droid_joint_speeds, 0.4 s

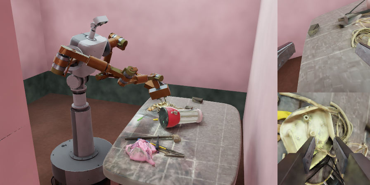R joints -1 109 28 -35 51 54 -42, 483 253 70, 21 45 -87, 92 20 33, 23. L joints 85 97 -87 -117 30 32 -13, 425 445 117, 93 -2 -36, -13 -95 -29, 84. Camera 958 -1684 872, -32 88 -34, 94 34 0

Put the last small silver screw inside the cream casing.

[0.05, -0.16, -0.01, -0.15, 0.08, 0.16, -0.01, 0.73, 0.00, 0.00, 0.00, 0.00, 0.00, 0.00, 0.00, 0.00]
